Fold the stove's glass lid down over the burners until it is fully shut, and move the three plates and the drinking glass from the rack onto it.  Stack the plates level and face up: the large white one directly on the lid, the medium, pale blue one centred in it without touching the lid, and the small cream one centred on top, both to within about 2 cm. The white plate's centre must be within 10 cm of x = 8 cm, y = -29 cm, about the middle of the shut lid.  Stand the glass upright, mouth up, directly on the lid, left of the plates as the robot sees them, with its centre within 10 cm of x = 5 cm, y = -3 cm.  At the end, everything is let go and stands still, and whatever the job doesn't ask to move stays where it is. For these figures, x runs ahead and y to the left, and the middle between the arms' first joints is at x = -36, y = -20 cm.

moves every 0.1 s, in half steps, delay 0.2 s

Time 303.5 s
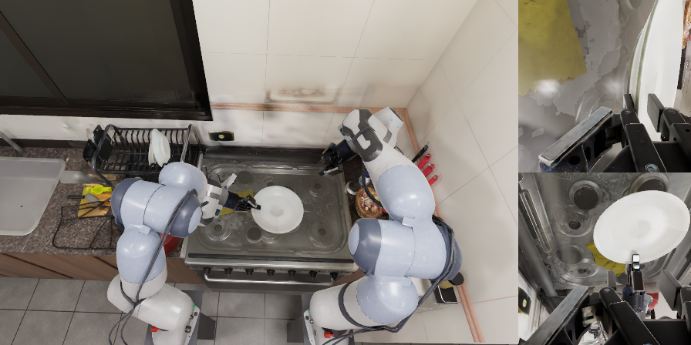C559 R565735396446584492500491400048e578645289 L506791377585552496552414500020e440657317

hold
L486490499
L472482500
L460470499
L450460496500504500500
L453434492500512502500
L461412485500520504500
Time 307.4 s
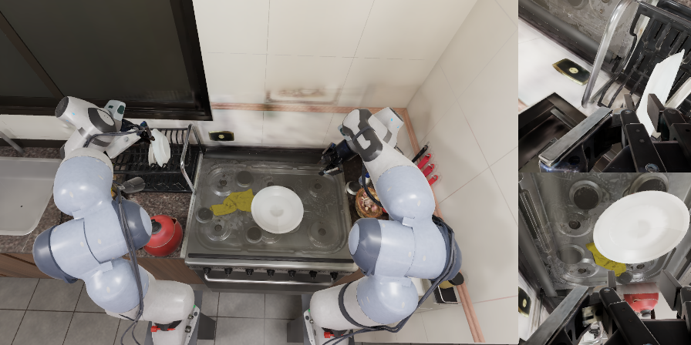C559 R565735396446584492500491400048e578645289 L393724423544583533419553475020e416646296

L438550547516534495500
L459548541508522497500
L481538534504514498500
L496520522502510498500
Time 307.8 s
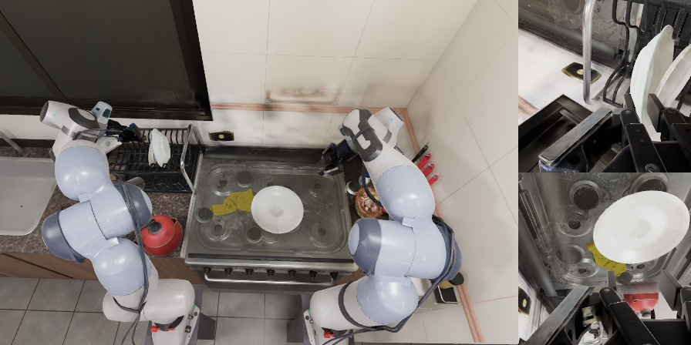C559 R565735396446584492500491400048e578645289 L383730428553578533419558495020e413651307

L503504512502508498500
L504496504502506498500
L504494502502506498500
L504496500502506498500
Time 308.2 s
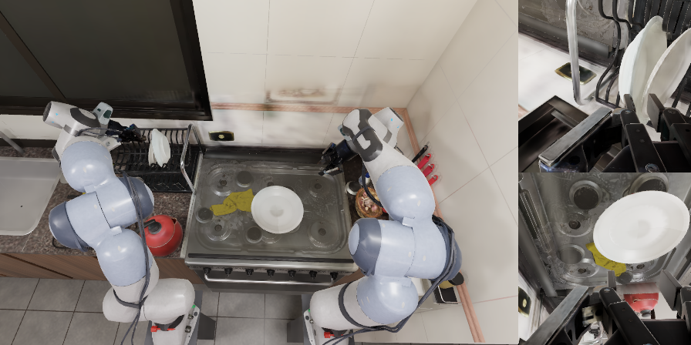C559 R565735396446584492500491400048e578645289 L382733431553578532418557496020e411653313

L504496498502506496500
hold
hold
L496504502
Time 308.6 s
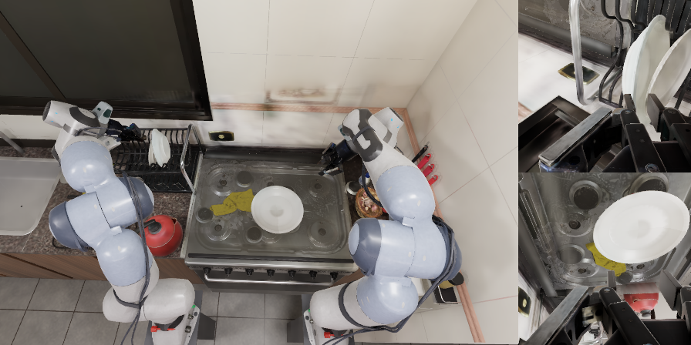C559 R565735396446584492500491400048e578645289 L383732430555577531419559498020e411654313

L498504502
L500504502
hold
hold
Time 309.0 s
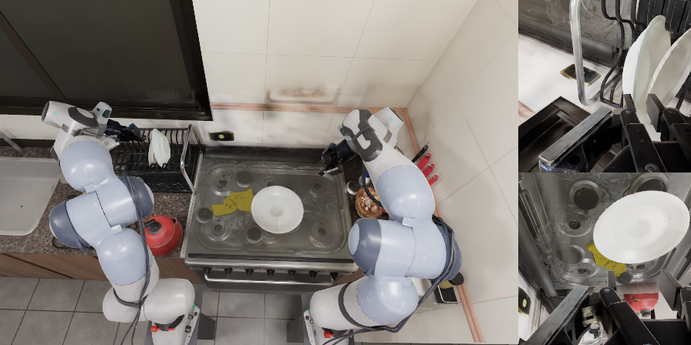C559 R565735396446584492500491400048e578645289 L382733431556577531419559499020e411654313

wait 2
L513512507
L523526514
L538546521
L548564528
L547568530
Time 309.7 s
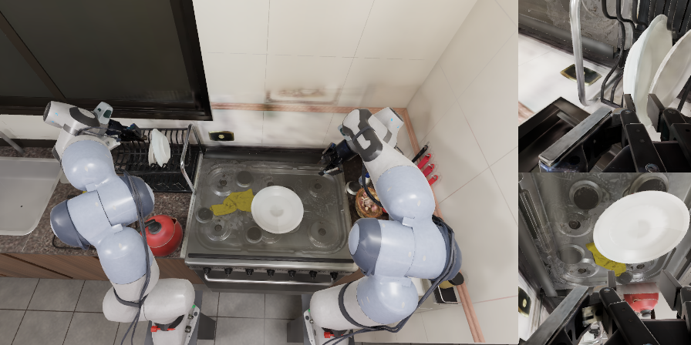C559 R565735396446584492500491400048e578645289 L384734432557577530420560499020e412655315

L542564527
L532550518
L523536510
L512520505
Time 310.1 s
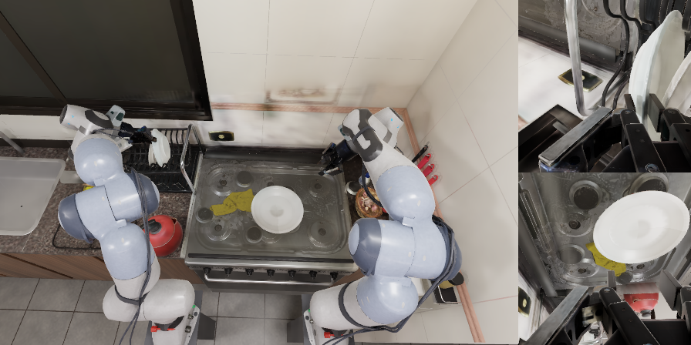C559 R565735396446584492500491400048e578645289 L391743436557577529420560499020e413657318

L506510502
L504506500502498504480
L504506500502498504480
L504506500502498502480
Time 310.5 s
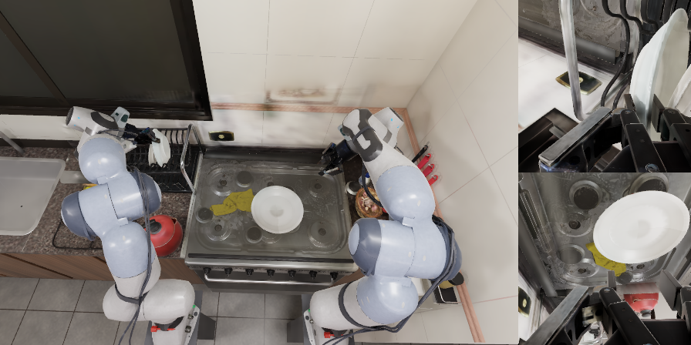C559 R565735396446584492500491400048e578645289 L392745437557577529420560499020e413657319

L506504498502500502492
L506504498502500502492
L506504496502500502492
L504504496
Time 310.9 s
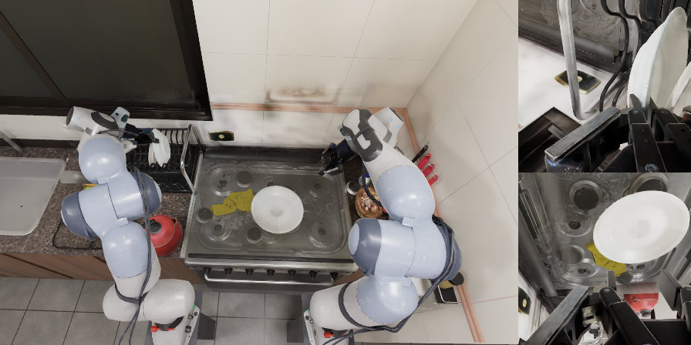C559 R565735396446584492500491400048e578645289 L392746437556577530419559499009e413657319

L504504496
L502504496
L502504496
L502504496
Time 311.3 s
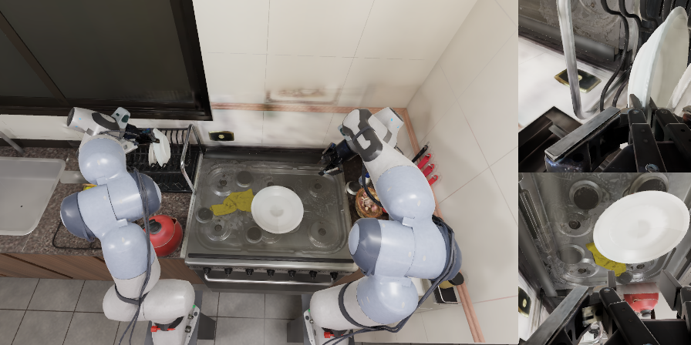C559 R565735396446584492500491400048e578645289 L392745437556577531419559499009e414657318

L502504496
L502504496
L502504496
L502486496
L502466496
L502424496
L502384496
L495348488
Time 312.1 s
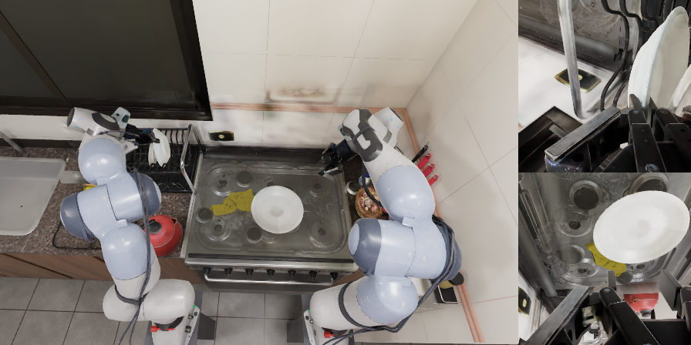C559 R565735396446584492500491400048e578645289 L393744438556577532419559500008e414656317

L498324480494498500493
L511318463490494503493
L522324450486490505493
L549364440477478512493
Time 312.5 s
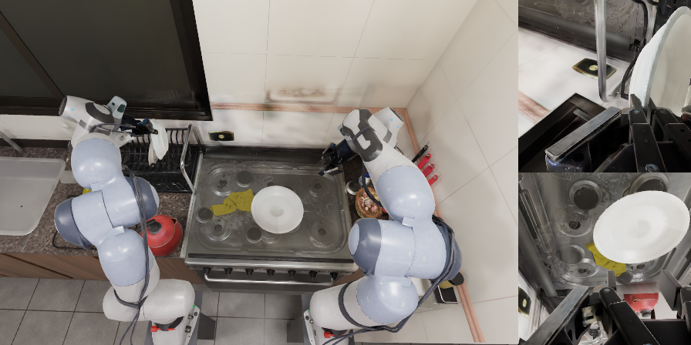C559 R565735396446584492500491400048e578645289 L395724437556576533419559501007e415652311

L575400436469468517493
L607442429460452523493
L628470425456440530493
L634488423454432532493
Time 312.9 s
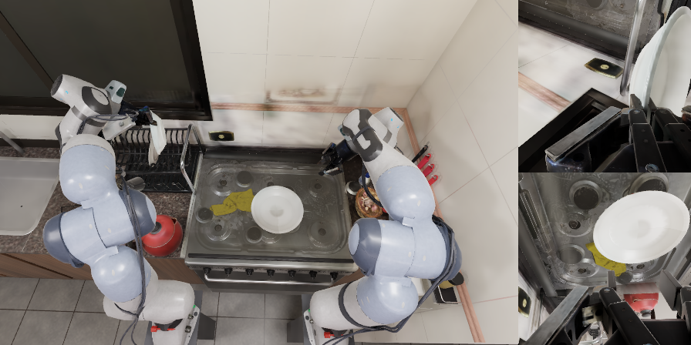C559 R565735396446584492500491400048e578645289 L405708430546584529416551484007e417647298

L593488440468446525493
L584492443466442527493
L535492461476454520493
L549500456468440523493
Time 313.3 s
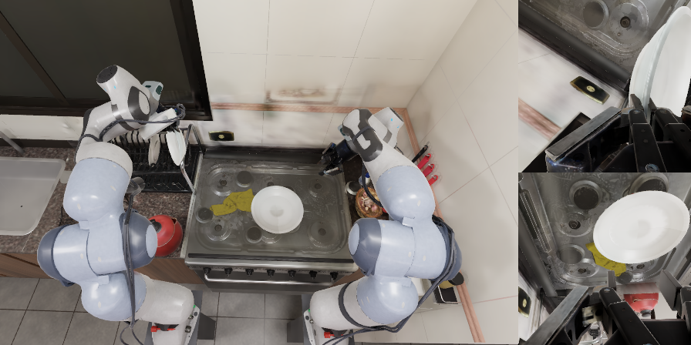C559 R565735396446584492500491400048e578645289 L428709420527594520418533453007e421643288

L570506446458428523493
L586512441452416524493
L592512446452412524493
L583518459452408522493
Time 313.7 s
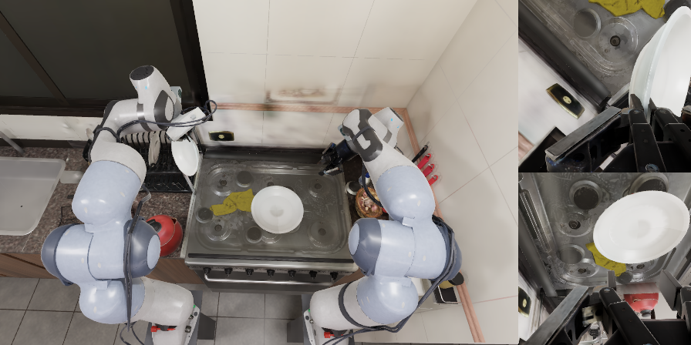C559 R565735396446584492500491400048e578645289 L442713411515599507435515426007e424643287

L572524470452404522493
L566534477451400518493
L568538478451398516493
L576542476450396508493
